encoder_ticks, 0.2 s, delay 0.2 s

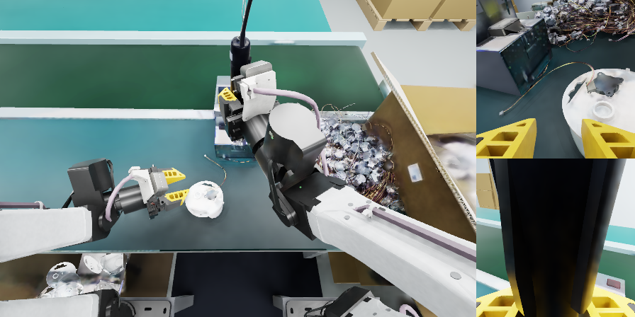R joints 31 79 38 43 7 -1, 383 -14 266, 91 40 2, 40 -91 1, 26. L joints 11 90 19 26 70 54, 272 115 76, 41 -88 -25, -91 -38 -17, 32. Camera 62 -17 555, 51 -1 -86, 0 -100 1
2400,2952,2481,2532,2133,2031,26,2173,3074,2260,2340,2849,2667,32

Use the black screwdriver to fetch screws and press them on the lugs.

2389,2970,2479,2524,2131,2036,0,2171,3081,2251,2326,2825,2681,32
